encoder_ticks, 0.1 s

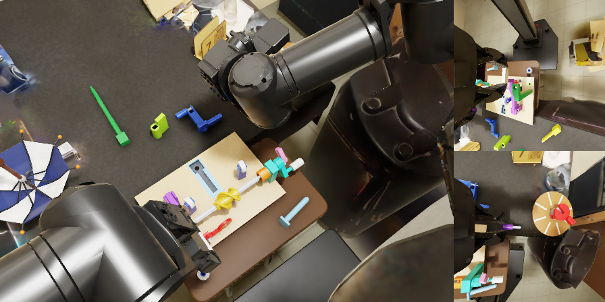R joints 108 -166 -77 -80 -163 -67 -81, 459 -126 47, -3 -31 -95, -99 -10 6, 15. L joints -101 60 -120 -140 -115 -56 9, 263 141 116, -1 -27 -96, 100 2 -1, 43. Camera 134 182 787, 35 -24 -91, -58 -82 0
3273,156,1170,1133,196,1284,1121,15,897,2727,686,454,736,1414,2149,43

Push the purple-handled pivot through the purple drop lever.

3270,241,1114,1063,163,1494,1163,0,897,2727,686,454,736,1414,2149,0
